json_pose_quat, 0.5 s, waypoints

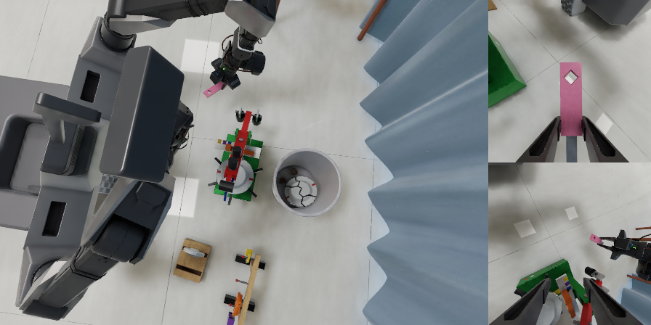R 168 95 354, 15 36 -92, 38 84 39, 43. L 212 341 188, -33 -13 -94, -74 65 17, 26. Camera 365 -89 1080, -2 16 -99, 99 15 0
{"right": {"position": [0.168, 0.095, 0.354], "rotation": [0.036, 0.205, 0.958, 0.197], "gripper": 0.043}, "left": {"position": [0.212, 0.341, 0.188], "rotation": [0.177, 0.418, -0.891, -0.011], "gripper": 0.026}}

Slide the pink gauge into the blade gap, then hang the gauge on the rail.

{"right": {"position": [0.157, 0.125, 0.346], "rotation": [0.079, 0.091, 0.977, 0.176], "gripper": 0.044}, "left": {"position": [0.205, 0.282, 0.234], "rotation": [0.223, 0.310, -0.924, -0.012], "gripper": 0.000}}
